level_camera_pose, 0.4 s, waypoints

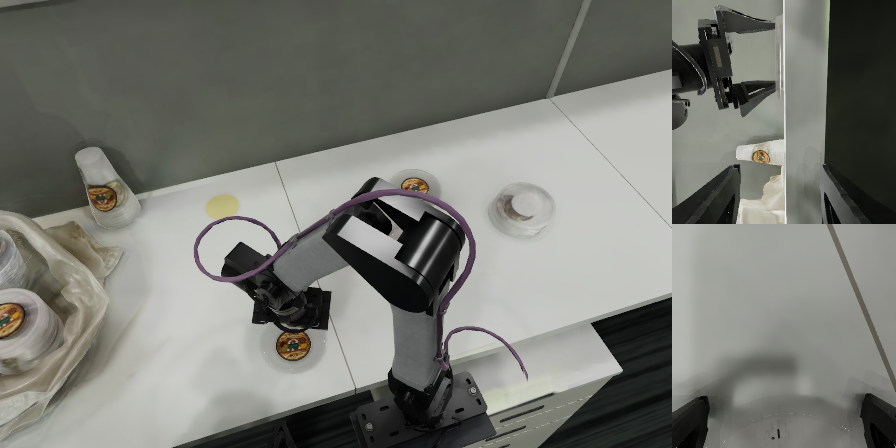R -74 841 467, 4 94 34, 99 -1 -10, 80. L -87 852 255, -6 0 100, 0 100 0, 41. Camera 855, 0 78 63, 100 0 0
R481710367504594534599499490080 L478713314494500600500600500041

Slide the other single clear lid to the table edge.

R480711354503594533600499494080 L478713314494500600500600500040
